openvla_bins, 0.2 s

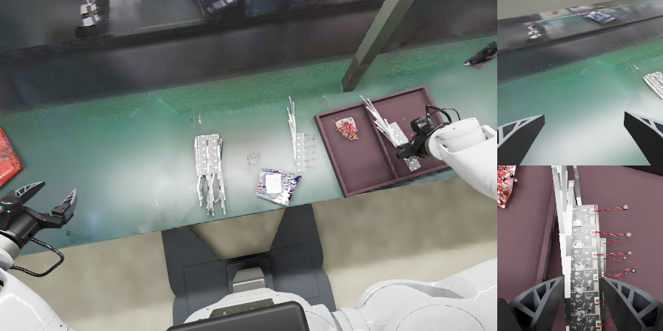R 492 -57 937, -1 -6 100, 90 -44 -2, 38. L -465 58 734, 17 -60 78, 98 21 -5, 90. Camera 958, 0 -26 -97

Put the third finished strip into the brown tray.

144 127 128 129 129 131 0 128 128 128 128 128 128 255
